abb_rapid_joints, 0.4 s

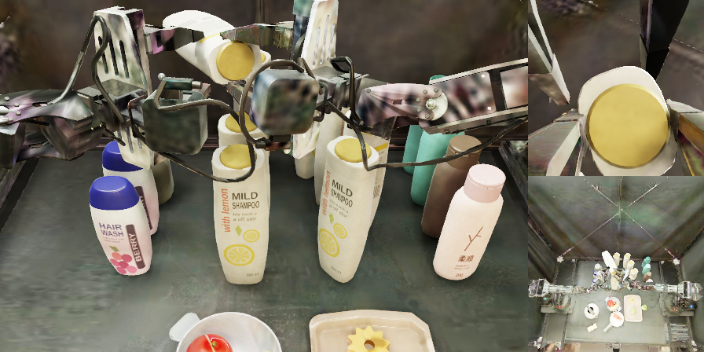R joints -12 -3 26 -135 28 66, 178 33 316, 52 85 -5, 26 -9 96, 38. L joints 4 -13 36 100 47 -33, 189 68 305, 77 -62 -15, 21 3 98, 50. Camera -303 -12 577, 75 2 -66, 1 -100 -1
T_ROB_R: MoveAbsJ [-12.3,-2.9,26.2,-135.4,27.6,66.2], vmax, fine, tool0;
T_ROB_R: g_MoveTo 38.4;
T_ROB_L: MoveAbsJ [3.6,-12.5,35.8,99.8,47.0,-33.3], vmax, fine, tool0;
T_ROB_L: g_MoveTo 50.5;

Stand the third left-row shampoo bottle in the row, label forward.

T_ROB_R: g_MoveTo 0.0;
T_ROB_L: MoveAbsJ [6.1,-10.4,32.8,100.6,44.7,-33.6], vmax, fine, tool0;
T_ROB_L: g_MoveTo 51.8;
